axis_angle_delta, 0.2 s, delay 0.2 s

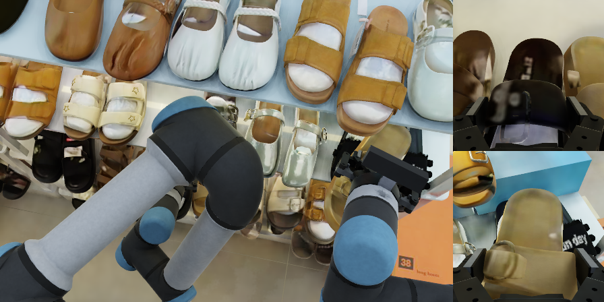R 424 -195 547, 70 -23 -68, -31 -95 0, 73. L 478 243 104, 71 8 -70, 11 -99 0, 66. Camera 114 24 1300, 35 7 -93, 20 -98 0

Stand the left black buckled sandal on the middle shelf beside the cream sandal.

right position: 0.0 0.0 0.0; gripper: 3.4
left position: -1.3 -0.2 3.7; rotation: 0.32 -0.79 0.53 5.2; gripper: 2.6
